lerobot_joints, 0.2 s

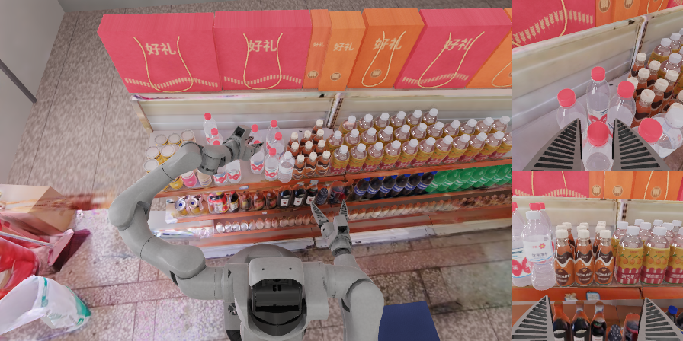R joints -144 4 9 -167 5 -23 7, 359 -249 111, 94 3 -34, 3 -100 1, 119. L joints 1 60 51 -125 -122 55 47, 585 43 234, 63 -43 -64, -57 -82 -1, 43. Camera -140 42 1267, 50 0 -87, -1 -100 -1
{"right_j1.pos": -144.1, "right_j2.pos": 3.6, "right_j3.pos": 8.7, "right_j4.pos": -167.5, "right_j5.pos": 4.5, "right_j6.pos": -23.3, "right_j7.pos": 7.4, "right_grip.pos": 99, "left_j1.pos": 1.5, "left_j2.pos": 59.9, "left_j3.pos": 51.4, "left_j4.pos": -125.1, "left_j5.pos": -122.0, "left_j6.pos": 55.3, "left_j7.pos": 46.5, "left_grip.pos": 36}

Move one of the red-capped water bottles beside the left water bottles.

{"right_j1.pos": -144.1, "right_j2.pos": 3.6, "right_j3.pos": 8.7, "right_j4.pos": -167.5, "right_j5.pos": 4.5, "right_j6.pos": -23.3, "right_j7.pos": 7.4, "right_grip.pos": 100, "left_j1.pos": 3.0, "left_j2.pos": 59.6, "left_j3.pos": 51.8, "left_j4.pos": -124.9, "left_j5.pos": -119.9, "left_j6.pos": 54.7, "left_j7.pos": 45.4, "left_grip.pos": 34}
